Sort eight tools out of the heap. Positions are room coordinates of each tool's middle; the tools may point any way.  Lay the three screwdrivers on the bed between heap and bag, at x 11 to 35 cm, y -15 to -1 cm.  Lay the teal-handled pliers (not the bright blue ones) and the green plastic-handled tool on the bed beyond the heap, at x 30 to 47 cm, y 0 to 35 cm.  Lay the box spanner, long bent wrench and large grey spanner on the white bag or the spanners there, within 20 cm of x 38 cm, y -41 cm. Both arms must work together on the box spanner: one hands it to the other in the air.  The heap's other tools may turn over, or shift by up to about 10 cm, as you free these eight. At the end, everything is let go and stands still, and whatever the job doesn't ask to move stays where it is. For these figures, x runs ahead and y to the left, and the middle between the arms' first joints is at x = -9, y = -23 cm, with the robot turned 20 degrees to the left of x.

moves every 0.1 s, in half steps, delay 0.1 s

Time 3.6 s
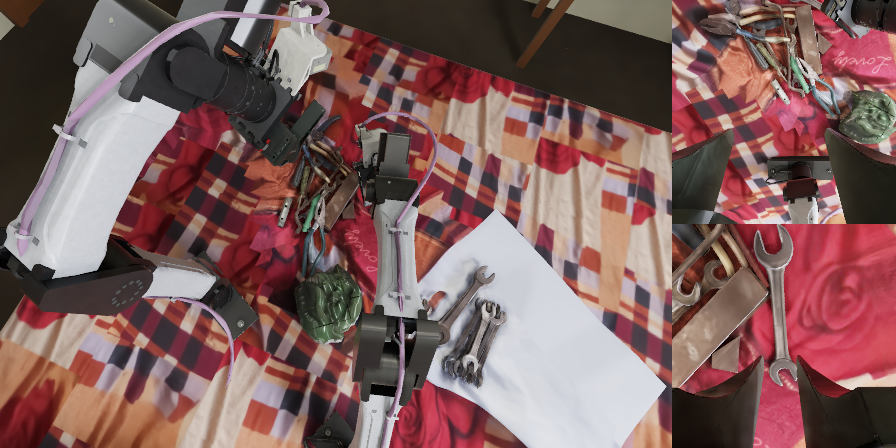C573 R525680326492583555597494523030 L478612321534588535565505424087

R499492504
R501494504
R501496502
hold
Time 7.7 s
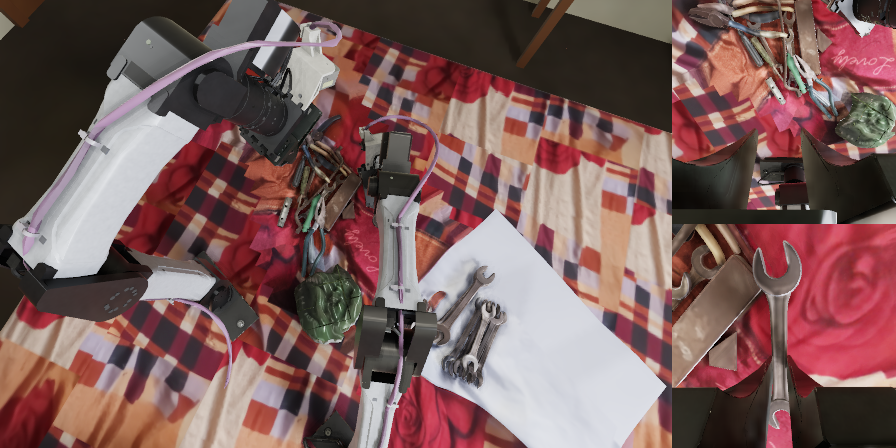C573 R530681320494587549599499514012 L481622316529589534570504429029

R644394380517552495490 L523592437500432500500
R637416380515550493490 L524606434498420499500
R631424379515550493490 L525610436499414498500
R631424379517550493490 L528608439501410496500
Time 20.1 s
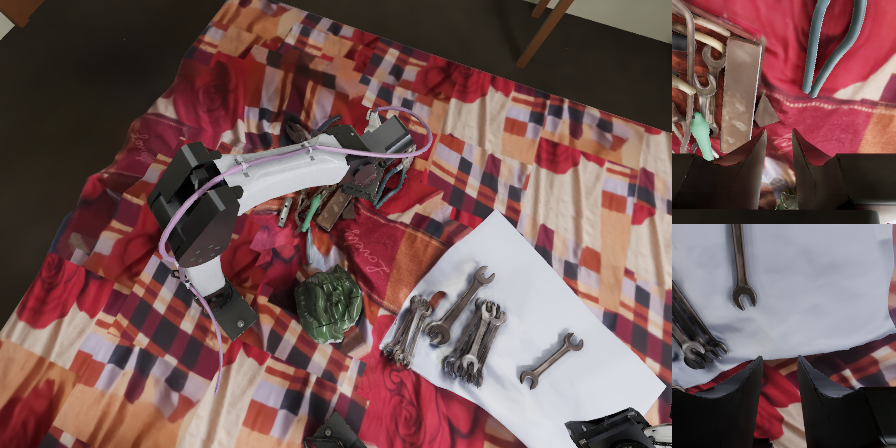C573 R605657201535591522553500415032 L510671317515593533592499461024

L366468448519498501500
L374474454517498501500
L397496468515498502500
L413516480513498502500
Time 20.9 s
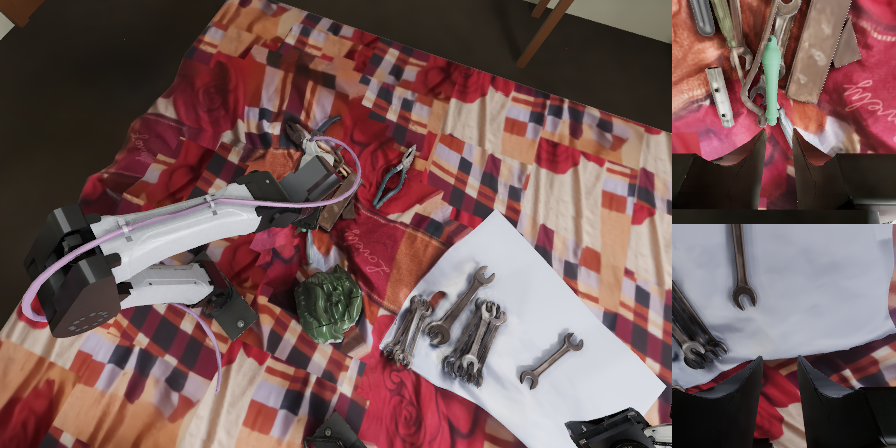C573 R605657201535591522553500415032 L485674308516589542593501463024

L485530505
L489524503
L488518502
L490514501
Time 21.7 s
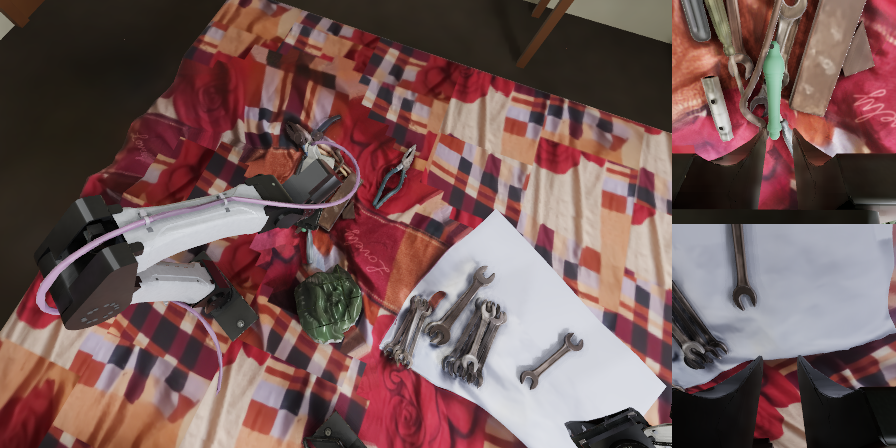C573 R605657201535591522553500415032 L485679309514590542593503462024

L492502500
L496498501
L499496502
L501494502
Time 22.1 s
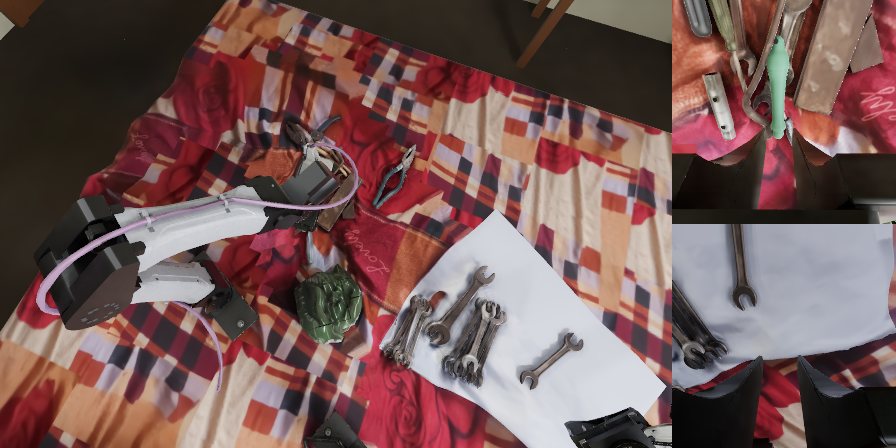C573 R605657201535591522553500415032 L483680309513590542592504462024

L501494502
L501494502
hold
hold
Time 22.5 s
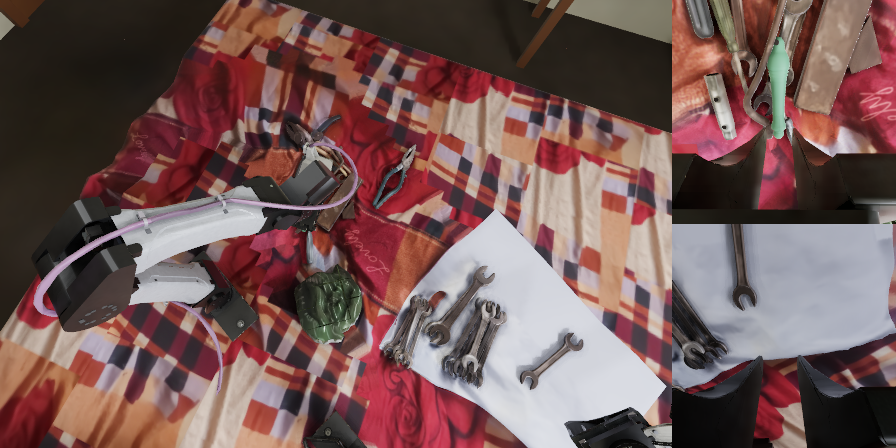C573 R605657201535591522553500415032 L484679309514589543592504462024

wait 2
L498510501
L496522501502498499500
L494530502
L492532502
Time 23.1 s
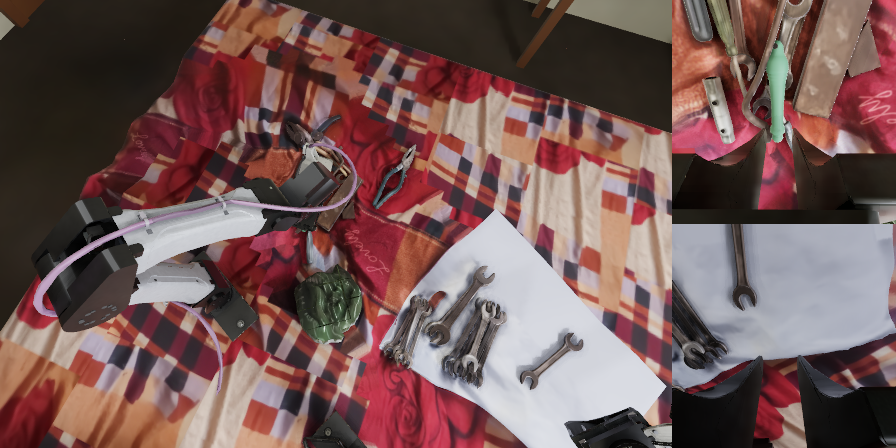C573 R605657201535591522553500415032 L484681310516588544593503462024

L497534505
L497538505
L497540503495500506500
L495538504495500506500
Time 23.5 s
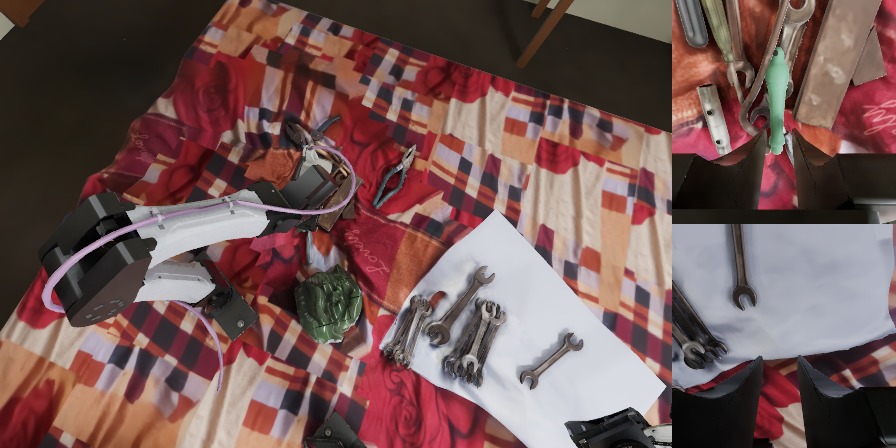C573 R605657201535591522553500415032 L484685311516588545593502463024

L497534503495500506500
L496530501495500506500
L495524497495500504475
L494518495495500504475
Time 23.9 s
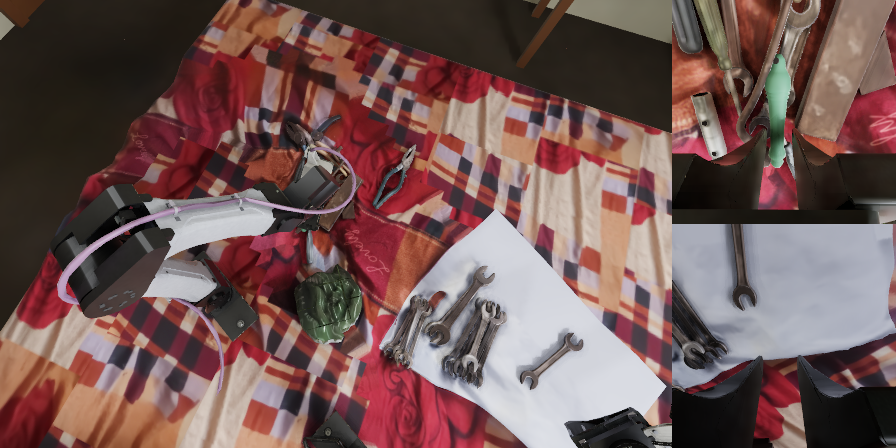C573 R605657201535591522553500415032 L485688313515588545593503463019

L494516495495500504482
L494516495495500504482
L494516495495500504482
L494516493495500504490
L496516493
L494516493
L494514493
L494514493
L494514493
L494514493
L494514493
L499498496
L502482499
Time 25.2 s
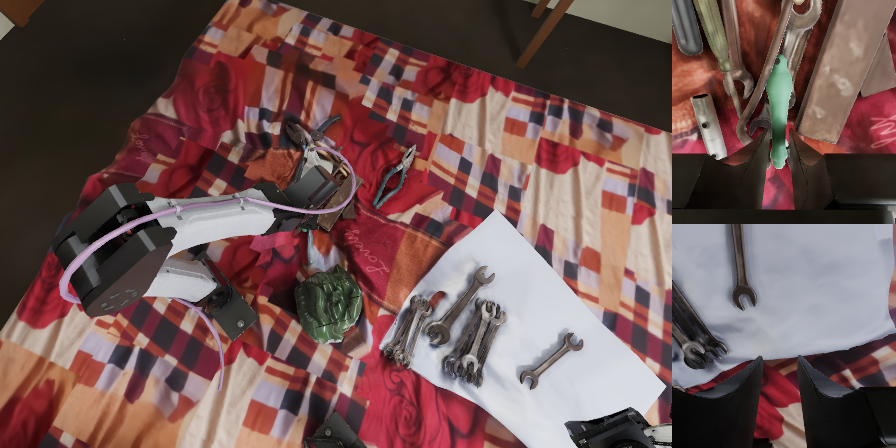C573 R605657201535591522553500415032 L485688313515588546593503464019

L505446503
L512412507
L539376534505504490490
L565354562512506484490
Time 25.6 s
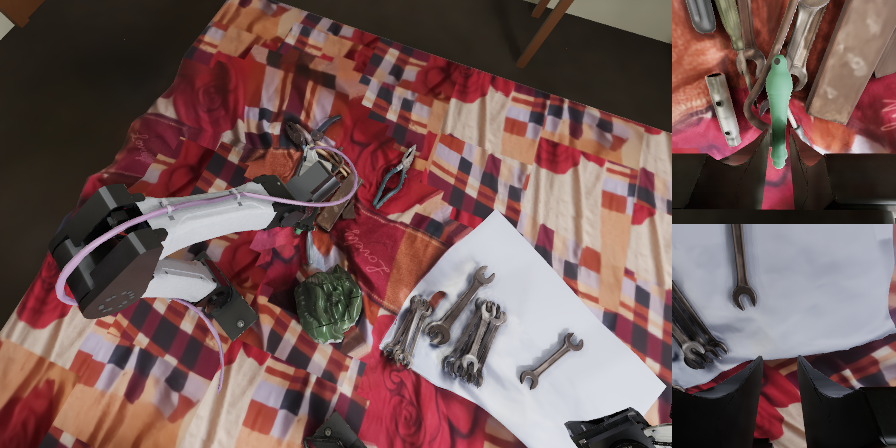C573 R605657201535591522553500415032 L482680311508591540593508463019

L593386595512512484490
L607432612509516487490
L608478618505520494490
L608490616503522497490
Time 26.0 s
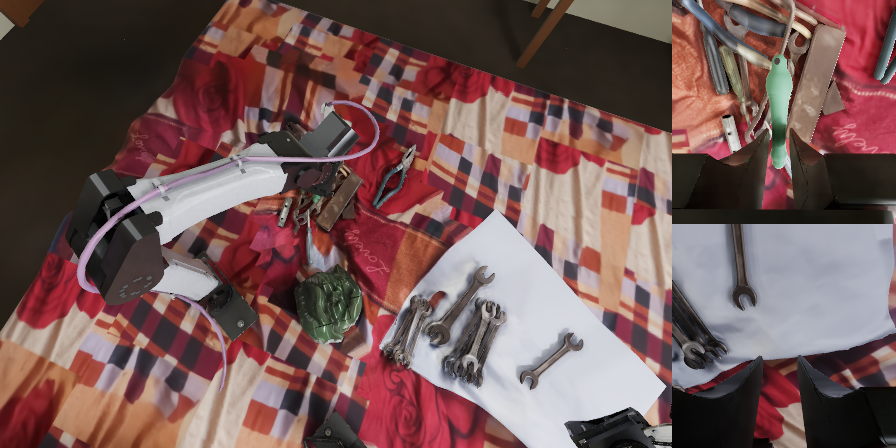C573 R605657201535591522553500415032 L495668326514589544592505461019

L613482621504524493490
L616478624506524492490
L613480621506522492490
L613484619506522492490
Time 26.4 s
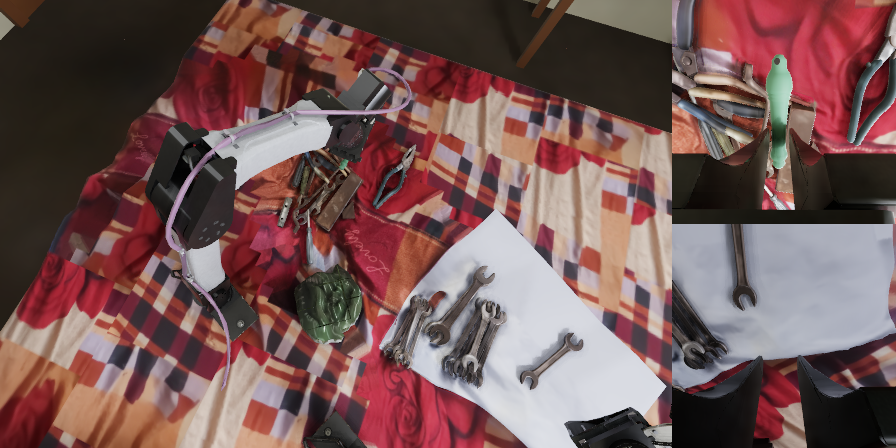C573 R605657201535591522553500415032 L512668347518588544588505453019

L609504612504522493490
L603520607504522493490
L571552569502516493490
L541574534502512493490
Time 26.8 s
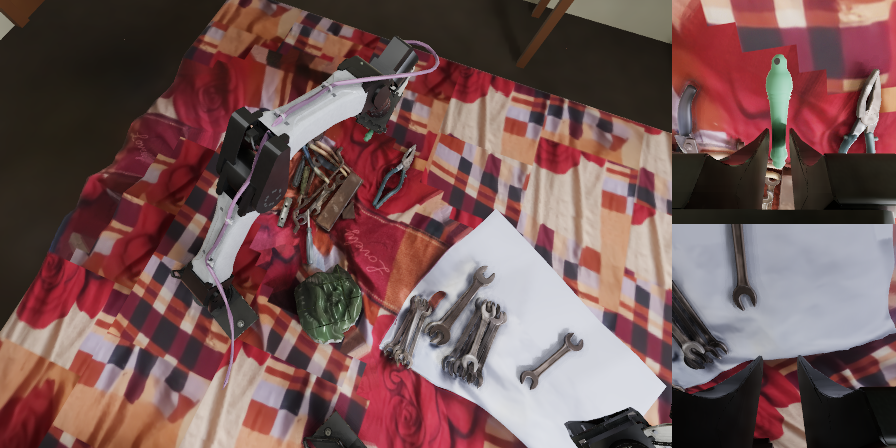C573 R605657201535591522553500415032 L528672366523587544584505446019

L521564508501508496490
L509556495498506499490
L506550492494504500490
L503546491494504500490
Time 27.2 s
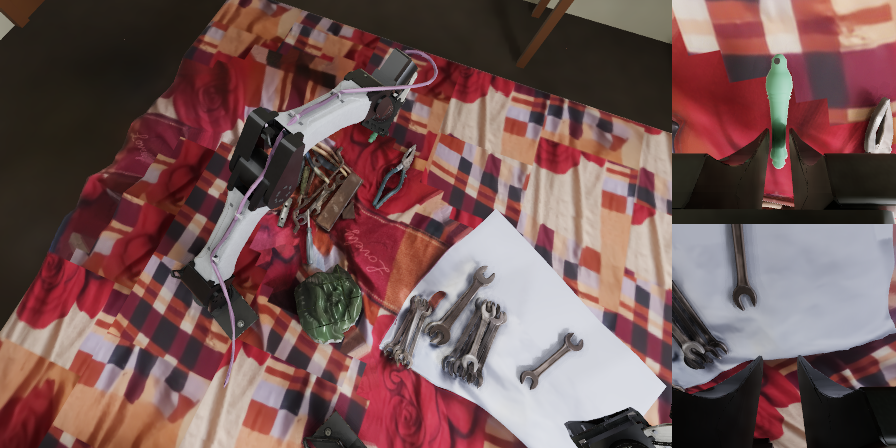C573 R605657201535591522553500415032 L531682370526585546582505443019

L506536492
L504528493
L507520494
L505518494
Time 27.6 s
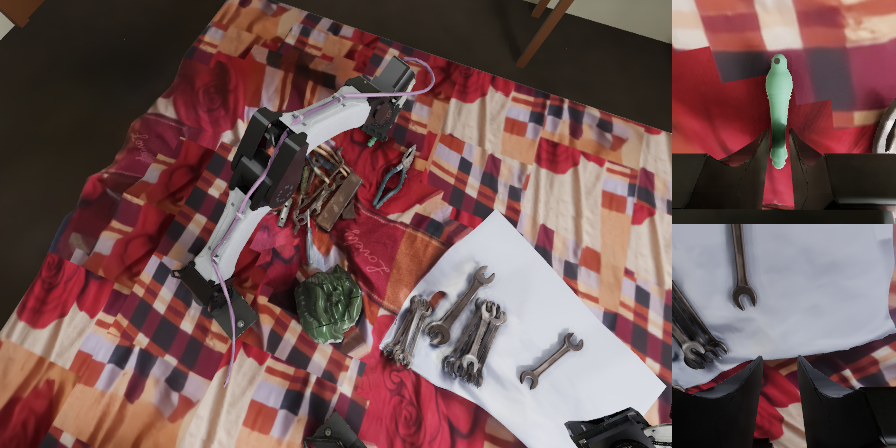C573 R605657201535591522553500415032 L531685370527585545582505443019

L505514494
L505514494
L505514494
L507514494
L505512494
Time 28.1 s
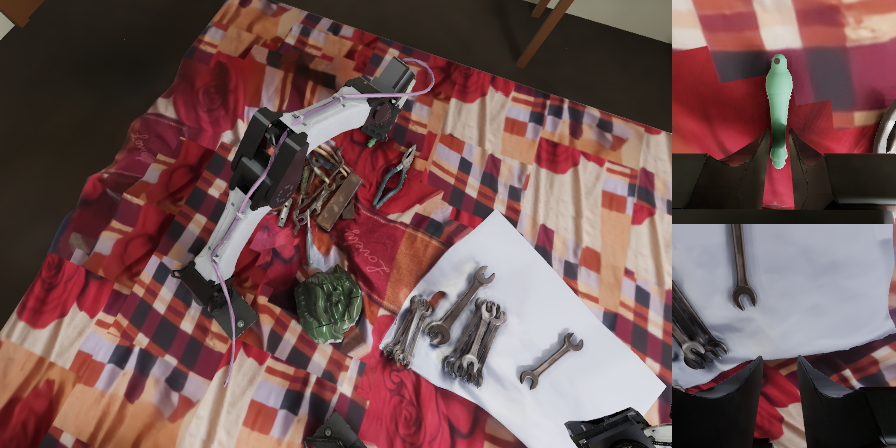C573 R605657201535591522553500415032 L531686369527585544582504443019

L503508497
L503508497
L503508497
L503506497
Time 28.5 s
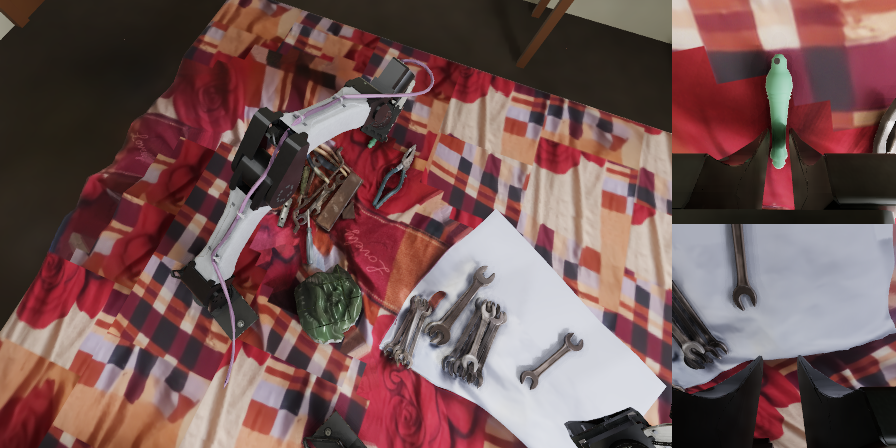C573 R605657201535591522553500415032 L531686369528585544582503442019

L501506498
L501506498
L501506498
L501506498
L501506498
L501500498
L501494498
L501494498500500500514
L501494498500500500512
L501494498500500500510
L502486499
L502486499
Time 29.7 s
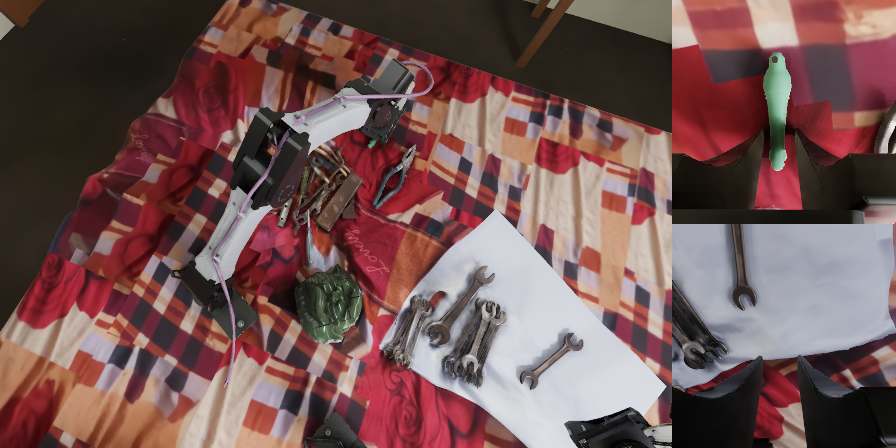C573 R605657201535591522553500415032 L531687369528586543581503442030

L502486499
L505470503
L508452506
L501420498502496499500
L495390489506494498500
L475388451507484496512
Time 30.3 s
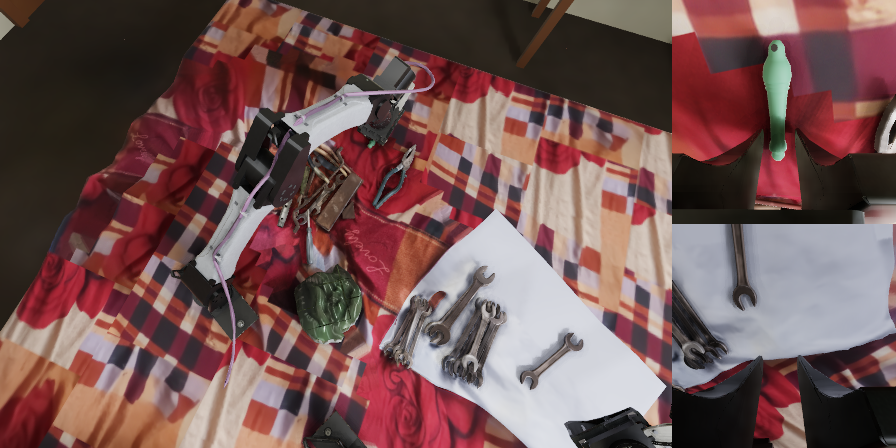C573 R605657201535591522553500415032 L529686366523590537581504441030

L454388418510474493512
L438390389510464493507
L436400377510460493500
L429422375509456495500
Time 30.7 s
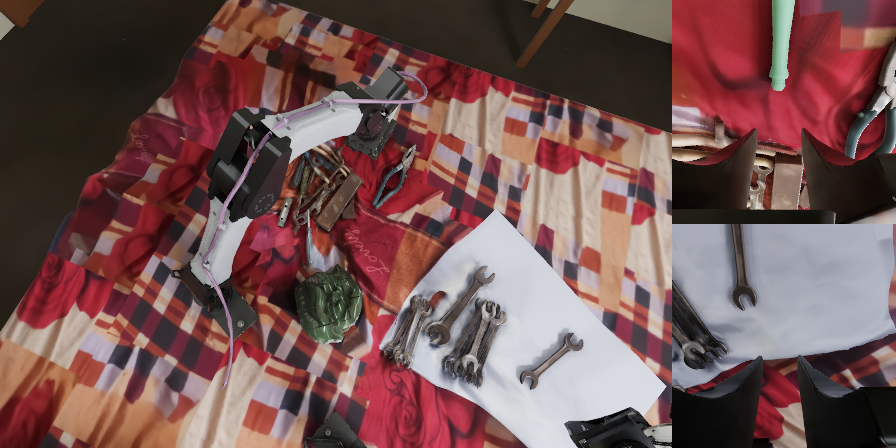C573 R605657201535591522553500415032 L520680351518592536586503449041

L422440377508454498500
L420446380507452496500
L421446382507452496500
L420448380507452494500
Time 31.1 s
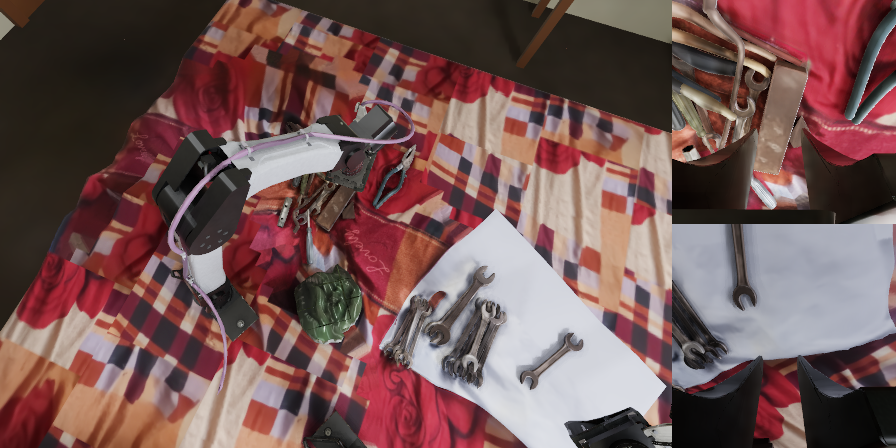C573 R605657201535591522553500415032 L506677327508594534593505464041

L422454379508452493500
L426460386508452491500
L431466393508452491500
L442484419510456491500
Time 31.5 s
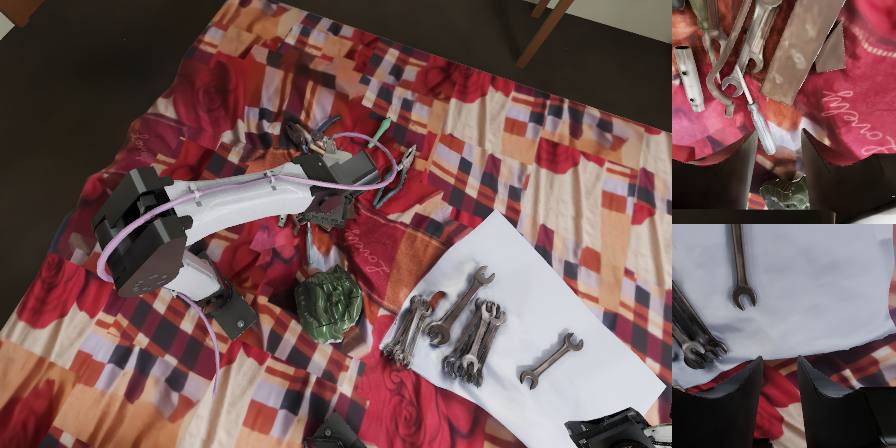C573 R605657201535591522553500415032 L493675303498595530598508481041

L451502440511462488500
L468520476512470490500
L483528505514480492500
L496522520514486492500
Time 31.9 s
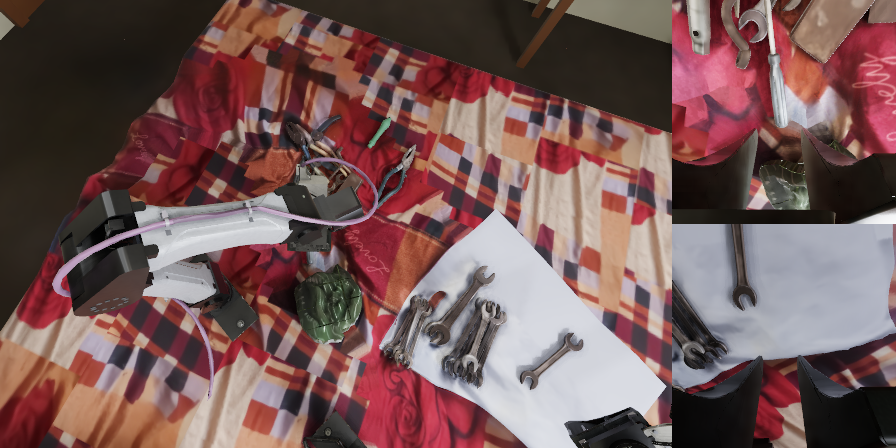C573 R605657201535591522553500415032 L486679292495596528600506496041

L492520521511492497500
L491514519512494498500
L489508520512494498500
L489502520510494499500
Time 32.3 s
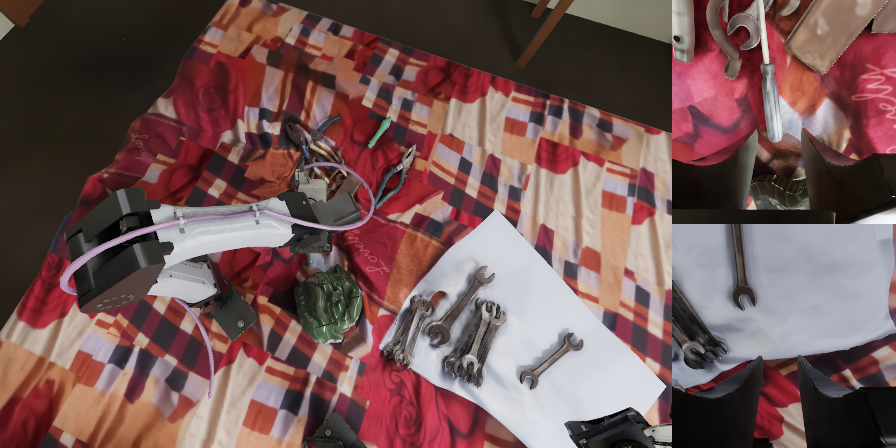C573 R605657201535591522553500415032 L486684293497596529600504498041

L491498519510494499500
L491494517510496499500
L492492515512496498500
L492490515512496498500
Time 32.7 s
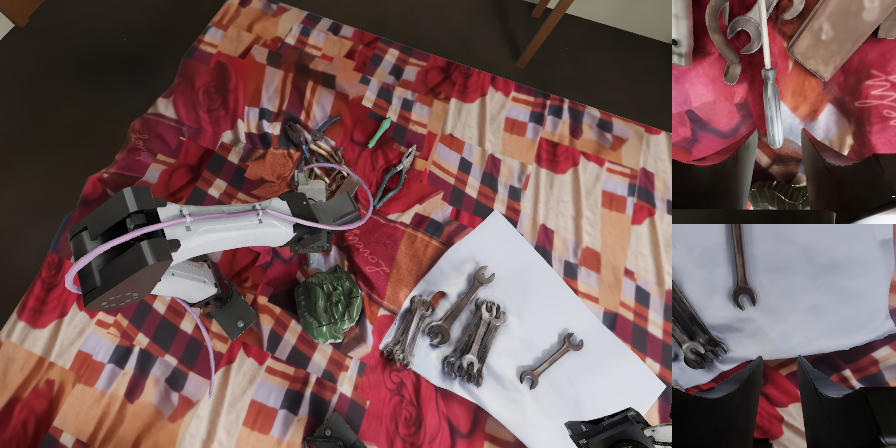C573 R605657201535591522553500415032 L486686293496596529600504499041

L493488517512498498500
L494486516512498498500
L493488517510498499500
L494486514510498499500
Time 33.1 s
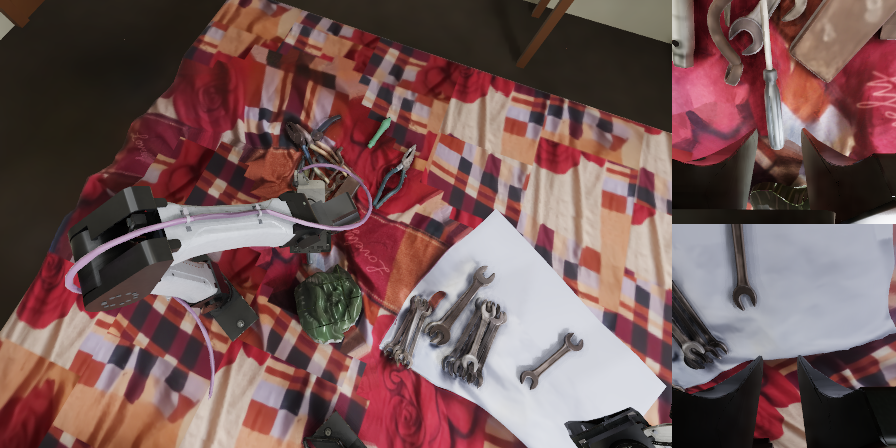C573 R605657201535591522553500415032 L485686294496595530600505499041

L497486511508498498500
L500488508506498498500
L499494502
hold
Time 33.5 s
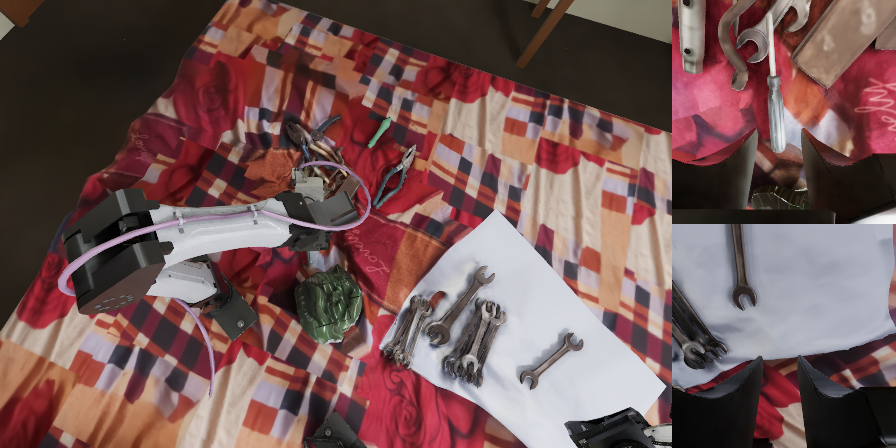C573 R605657201535591522553500415032 L485685295496594534600504500041

hold
hold
hold
hold
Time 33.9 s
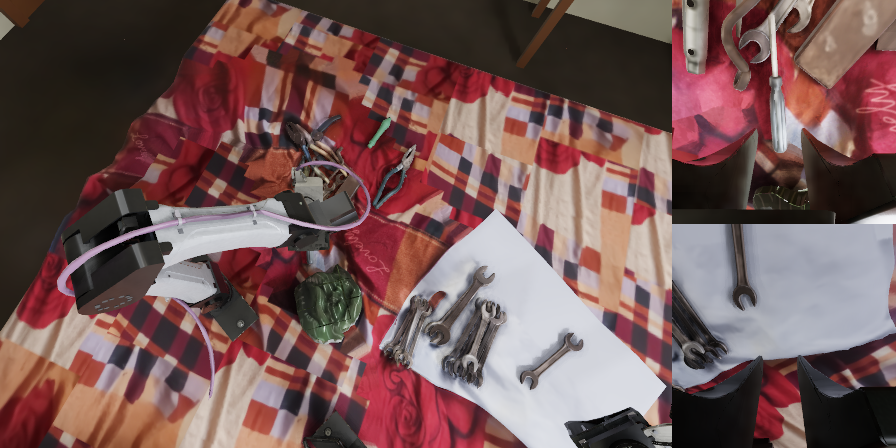C573 R605657201535591522553500415032 L485684295496594534600505500041

hold
L500510500499496498500
L496520501499494496500
L495528504498494499500
L493532504
L497534505
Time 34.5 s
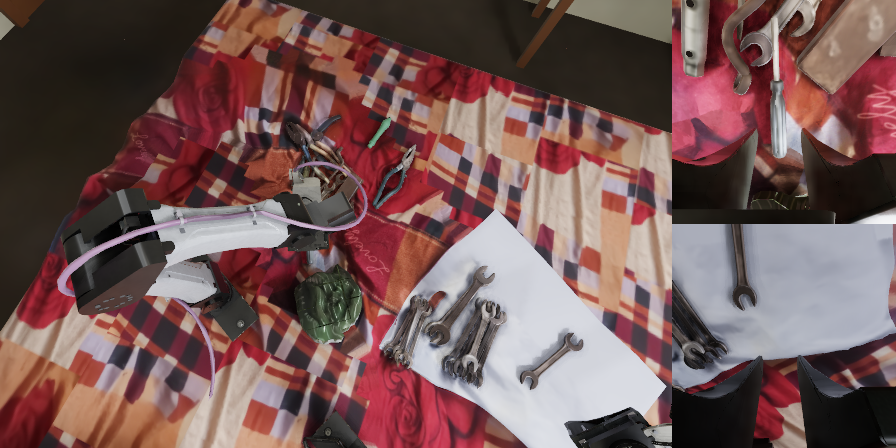C573 R605657201535591522553500415032 L485686296497594534600502503041

L495540504
L492540502495500504500
L494538502495500504500
L494534500495502506500
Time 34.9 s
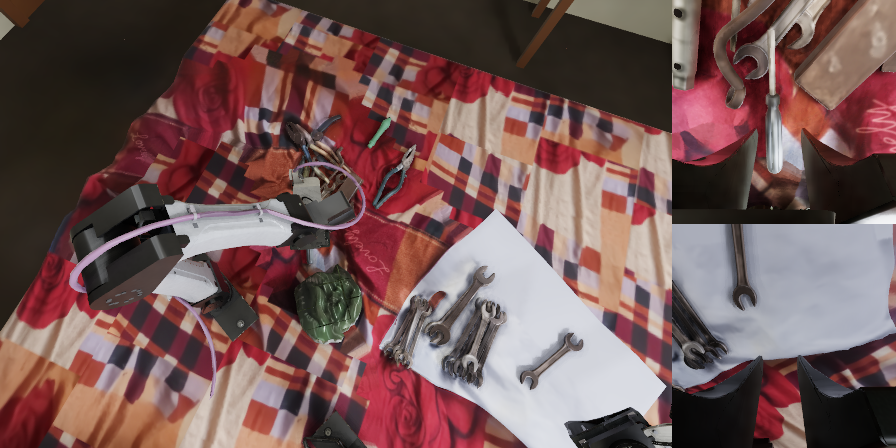C573 R605657201535591522553500415032 L485690298497594535600501505041

L493532498495504506500
L493526496495504506460
L491520497495504506460
L493516496495504506479
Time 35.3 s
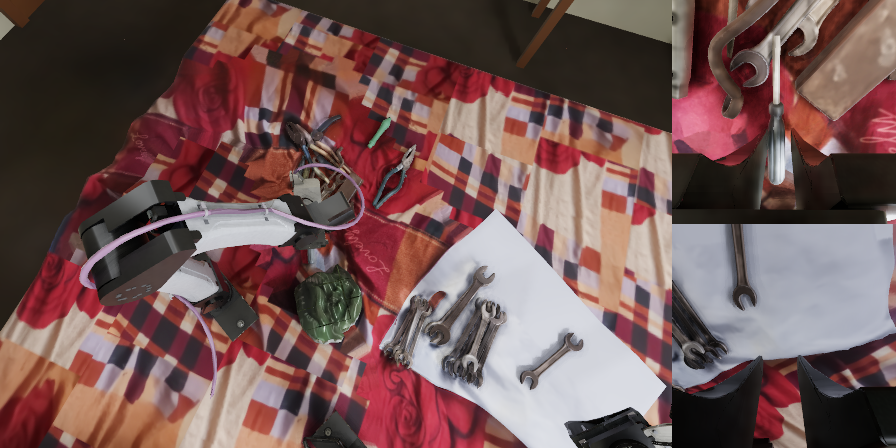C573 R605657201535591522553500415032 L485693298497594535600501505016

L493516496495504504485
L494516495495504504485
L494516495495504504485
L493516496495502504490
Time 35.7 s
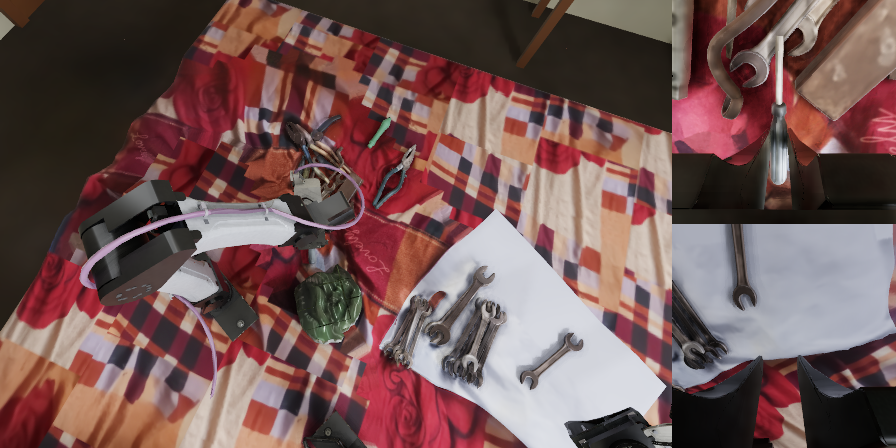C573 R605657201535591522553500415032 L485693298497594535600501504016

L493516496495502504490
L493516496495500504490
L494516495
L493516496
L493516496
L493516496
L493516496
L498498499
L502480501
L505442503
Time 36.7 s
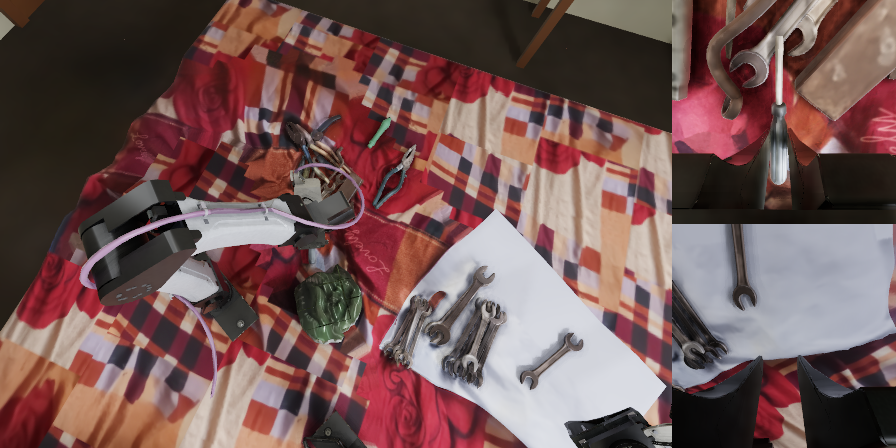C573 R605657201535591522553500415032 L484692298496594534600503504016

L517404507
L547366511505514488490
L568346511506526486490
L596382499506552486490
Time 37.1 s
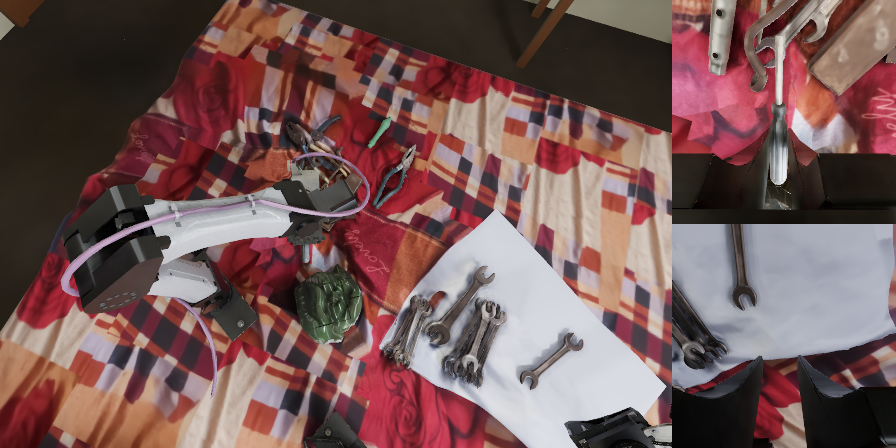C573 R605657201535591522553500415032 L483678298491595531600509503016

L614424485505572488490
L617464471503586495490
L617486467500592500490
L615494466500594500490
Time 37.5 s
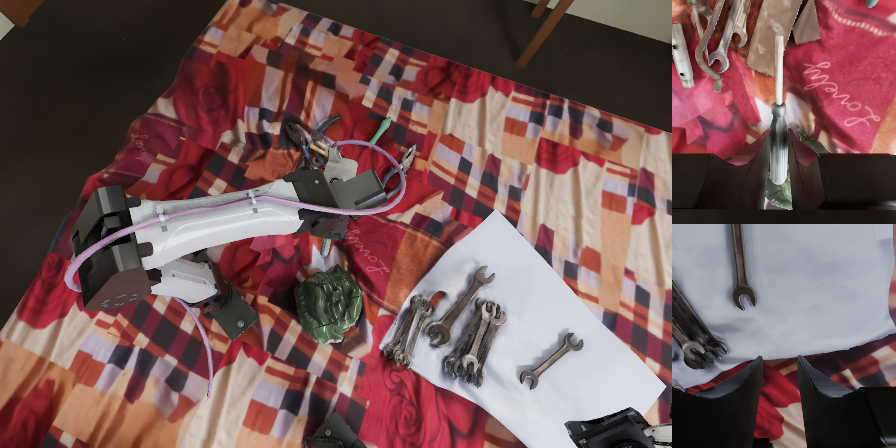C573 R605657201535591522553500415032 L499667297507593535596503472016

L617494465500596500490
L615520466501594498490
L614546464501594498490
L574578469499570502490
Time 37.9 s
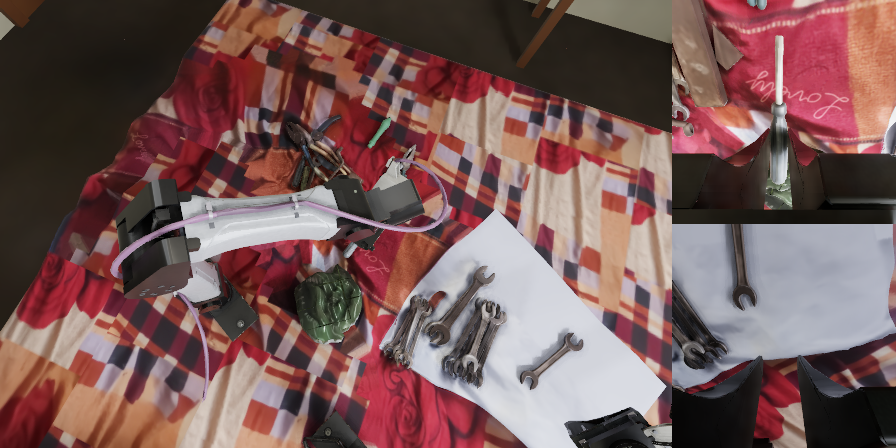C573 R605657201535591522553500415032 L519670294525593528571503430016

L543596475499546502490
L518586482497526503490
L496580480496516507490
L496562480495512506490
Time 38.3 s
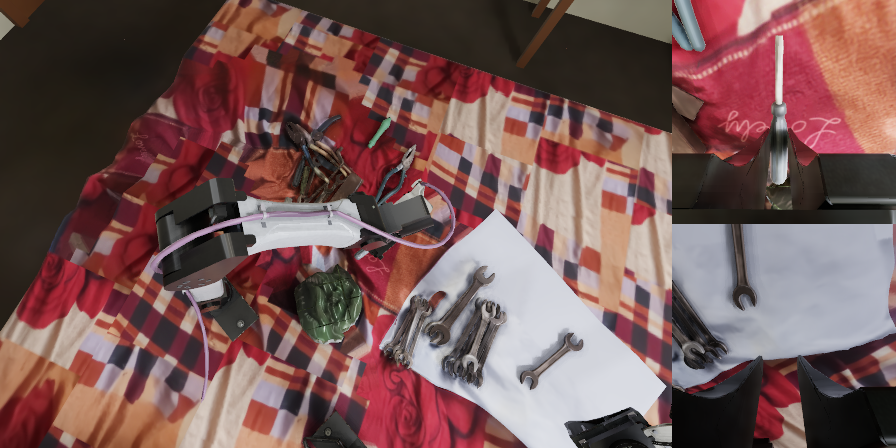C573 R605657201535591522553500415032 L525682293529592525559503420016

L499546482497510503490
L501534483497508503490
L501528483497508503490
L503522482496508501490
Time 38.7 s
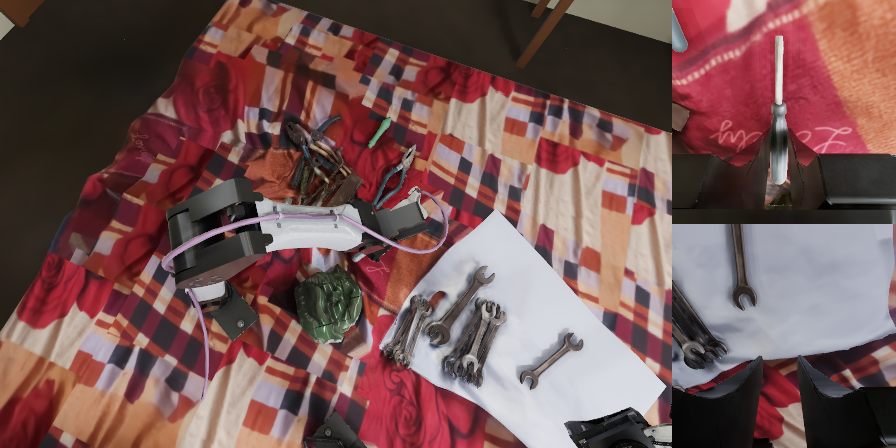C573 R605657201535591522553500415032 L524688293528593525558504419016

L503516482496508501490
L503514482497508503490
L503514482497508503490
L503514482497508503490
